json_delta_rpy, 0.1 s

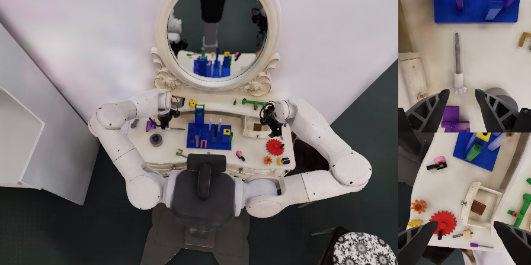R 387 -307 232, 20 10 -98, 94 28 21, 82. L 453 225 95, 5 -1 -100, -100 0 -5, 38. Camera -199 12 1242, 47 2 -88, 6 -100 1

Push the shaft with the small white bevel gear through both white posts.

{"left": {"position": {"x": 1.5, "y": -1.4, "z": -3.2}, "rotation": {"roll": 0.1, "pitch": 0.1, "yaw": 0.2}, "grip": 0.45}}
